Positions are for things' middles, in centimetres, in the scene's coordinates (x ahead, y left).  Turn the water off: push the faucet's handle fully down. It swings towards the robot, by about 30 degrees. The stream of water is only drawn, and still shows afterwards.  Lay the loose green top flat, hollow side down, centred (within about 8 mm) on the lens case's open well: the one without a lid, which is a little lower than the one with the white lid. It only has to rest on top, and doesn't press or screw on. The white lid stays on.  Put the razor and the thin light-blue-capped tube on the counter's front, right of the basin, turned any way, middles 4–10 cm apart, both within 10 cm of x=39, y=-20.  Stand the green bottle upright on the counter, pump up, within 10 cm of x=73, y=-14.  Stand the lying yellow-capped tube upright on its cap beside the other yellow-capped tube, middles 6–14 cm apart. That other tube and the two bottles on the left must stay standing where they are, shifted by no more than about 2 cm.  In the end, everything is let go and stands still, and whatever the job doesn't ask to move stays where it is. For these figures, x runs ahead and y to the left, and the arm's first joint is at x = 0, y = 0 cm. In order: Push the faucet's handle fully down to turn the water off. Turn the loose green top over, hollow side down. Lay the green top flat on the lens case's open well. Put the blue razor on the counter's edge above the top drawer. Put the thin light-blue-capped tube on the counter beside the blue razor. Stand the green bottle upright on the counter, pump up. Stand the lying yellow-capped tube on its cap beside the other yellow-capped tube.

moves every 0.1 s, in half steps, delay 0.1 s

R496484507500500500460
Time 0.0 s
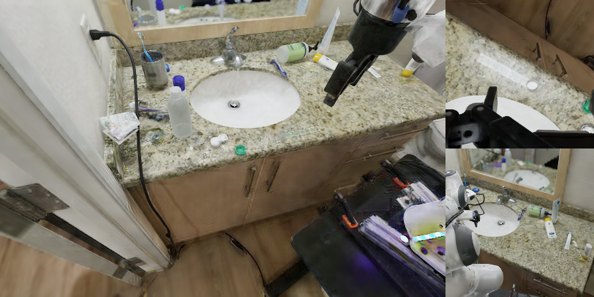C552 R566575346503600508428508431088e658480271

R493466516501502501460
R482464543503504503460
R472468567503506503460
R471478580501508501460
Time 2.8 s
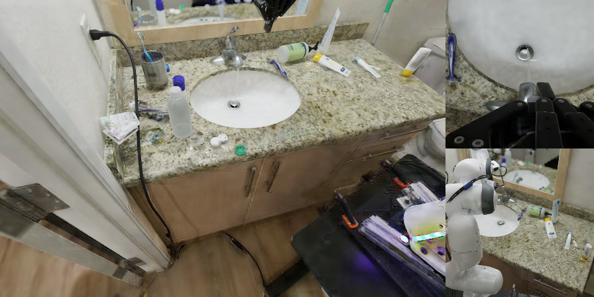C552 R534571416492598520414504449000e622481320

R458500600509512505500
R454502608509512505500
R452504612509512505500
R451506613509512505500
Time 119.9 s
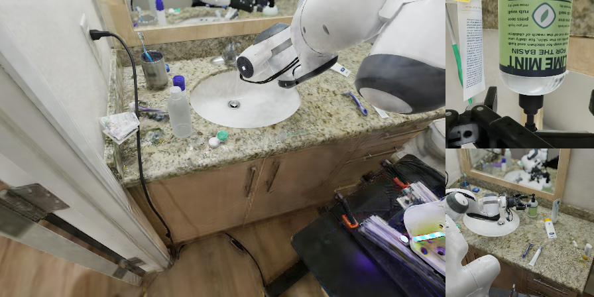C552 R572593469559506581419498559089e571527322

R558422412457462496500
R578454414452460496500
R584474414449458496500
R579484415448458497500
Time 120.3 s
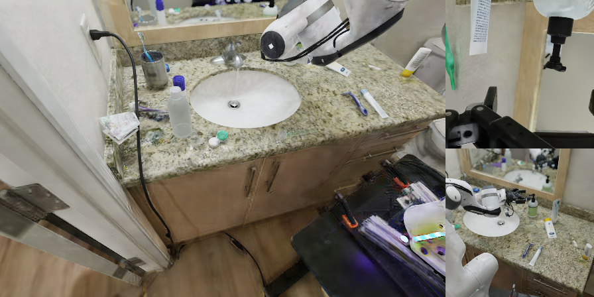C552 R577576461546513588411508545089e581505311

R574488416448456497500
R568496421446456499500
R561502429449456499500
R541520442456464500500
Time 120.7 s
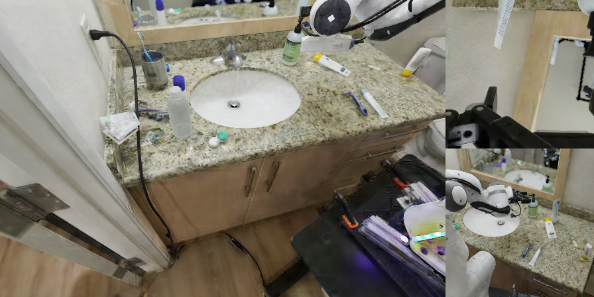C552 R589568453531529591405519526089e601486306

R537532452456462500500
R537534461456460497500
R547522473457456496500
R556512484462456494500
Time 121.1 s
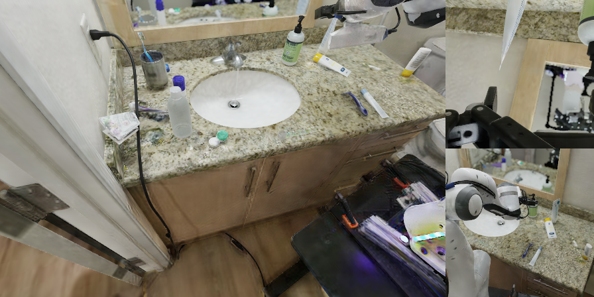C552 R596571448515548586402521505089e621478307

R558512497463454493500
R550514503467458494500
R538508509474464498500
R523508511479470502500
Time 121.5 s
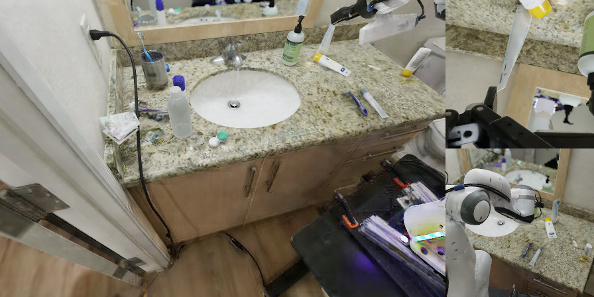C552 R606574447503563577404524484089e629477311

R517512511480470501500
R517524511479472499500
R520524508479470499500
R536534517473464499500e714540547
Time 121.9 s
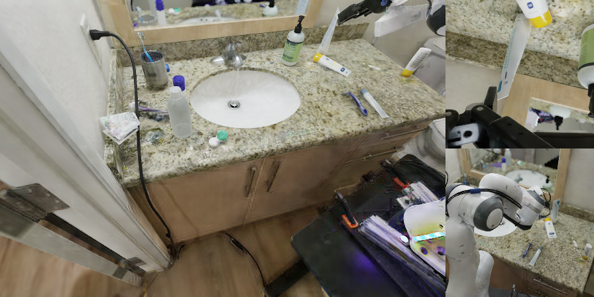C552 R610575450496571571407523471089e641477316

R549542527469460501500
R551548534463454504500
R545556540461452510500
R531562540459452514500
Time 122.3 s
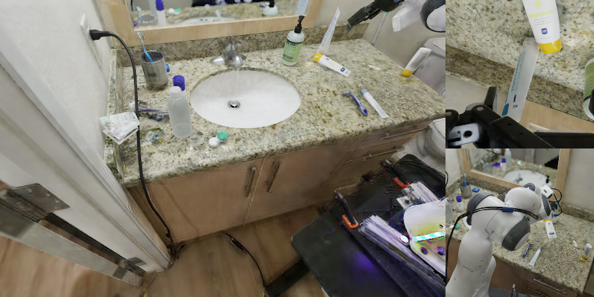C552 R621580454493581558414525455089e665483322

R520564538464456515500
R510558534471462511500
R502554530476468508500
R499546524480474503500
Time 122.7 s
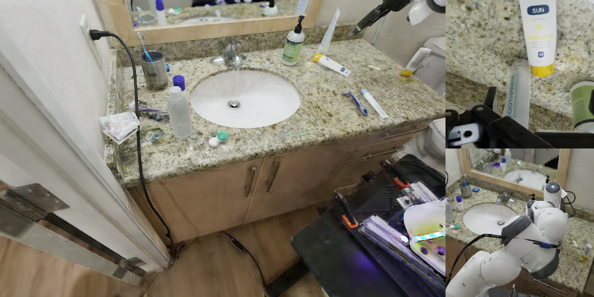C552 R627588457479589540424511436089e690500330

R501538523484480499500
R502532521489484498500
R506528520490488496500
R506526517493490496500
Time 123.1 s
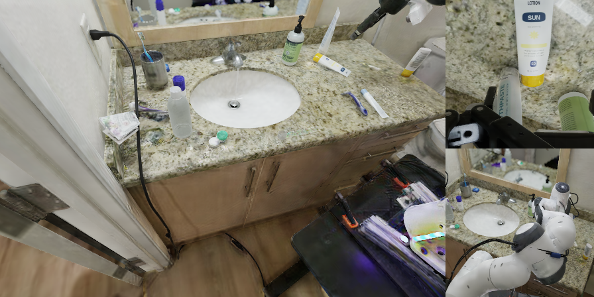C552 R626593459474592529431503428089e695508336

R506528514493490496500
R505528513493490496500
R505526513494492495500
R505520513496496496500
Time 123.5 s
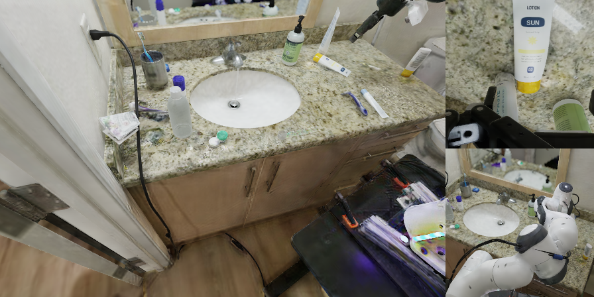C552 R627596459472593524435500424089e695511338

R506514514
R507510513
R507508513
R509508511
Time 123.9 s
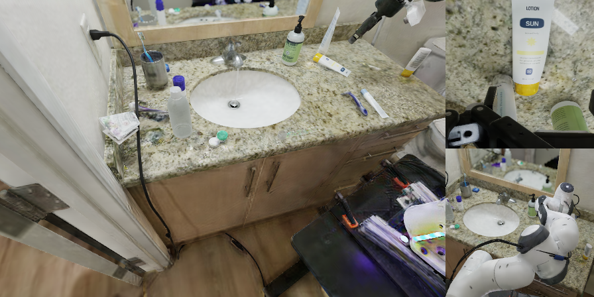C552 R626597459471593522436499423089e695513340

R507508510501500493500
R507508510501500493500
R507510510501500493500
R507510510501500493500
R509510511501500493500
R509508511501500493500
R510508510501500493500
R510508510501500493500
R510508510
R510508510
R510508510
R510508510
R509504508
R506498505
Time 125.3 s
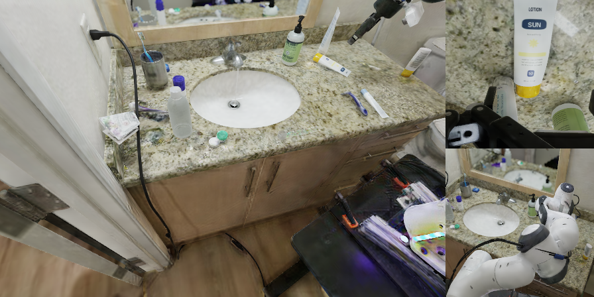C552 R626598460472594522437499423089e695513341

R506496503
R507496501
R507496501
R507496501
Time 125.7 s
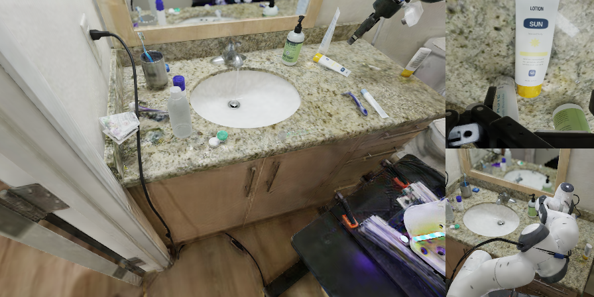C552 R626598461472594522437499423089e694513341

R506496500
R503498500
hold
hold
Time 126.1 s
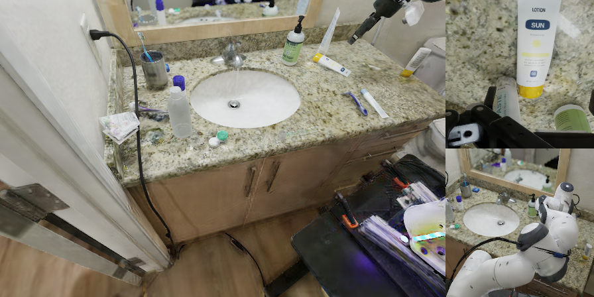C552 R627598461473594522437500423089e694512341

hold
R496520504503502503486
R489538512507500507486
R478564518510500512488
R468582522513500515500
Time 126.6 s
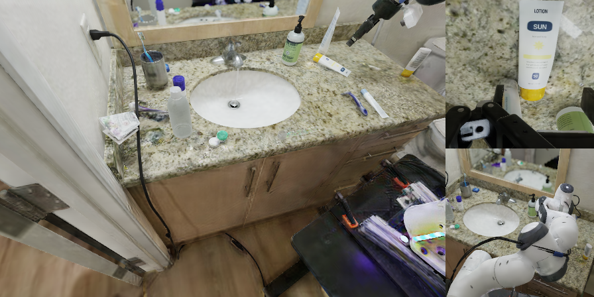C552 R627601462473594523436500423075e693513342

R469566518512498514500
R464568518513498515500
R462564520515498517500
R465560519513498515500
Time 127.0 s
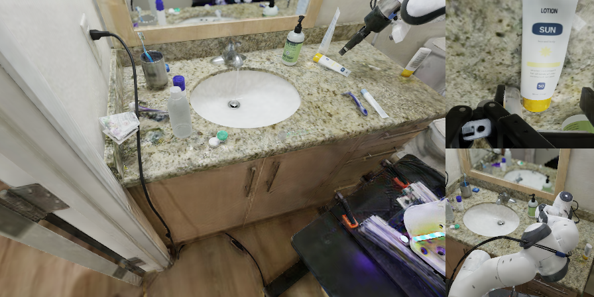C552 R625611464469591527436501423074e693517345

R467558515510500515500
R468550514509500514500
R469540515509500511500
R472532515509500511500
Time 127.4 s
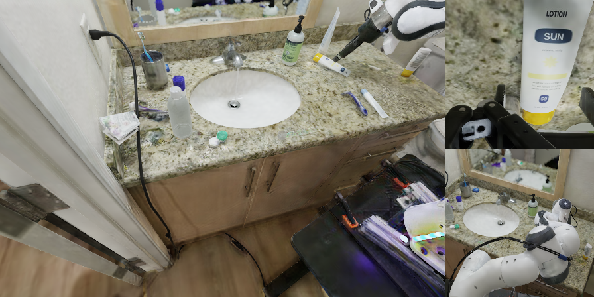C552 R623619465465589529436500423074e694522348

R475526515507500510500
R476524513506500508500
R478522512506500505500
R478524512506500505500
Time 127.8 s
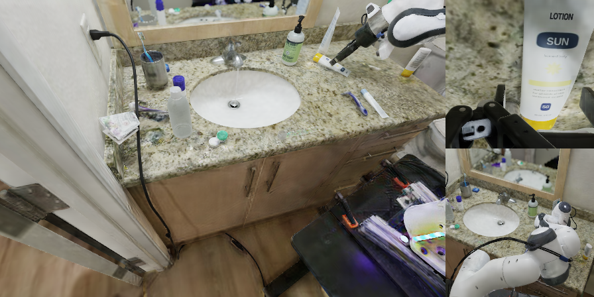C552 R621622466463588530436500423074e695525350

R478524512506500505500
R479522511504502507500
R480516509504502507500
R480512506503502506500
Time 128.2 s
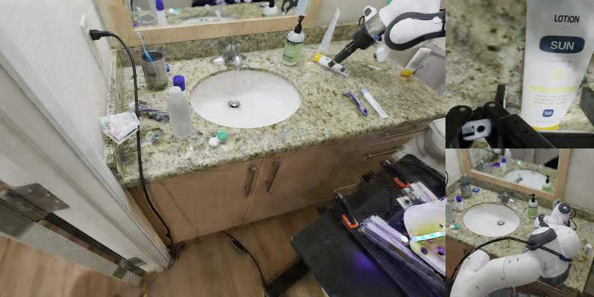C552 R621624467463588531437501423074e694526351

R480508506504502504500
R480508506504502504500
R482508505504502504500
R483508503503502506500
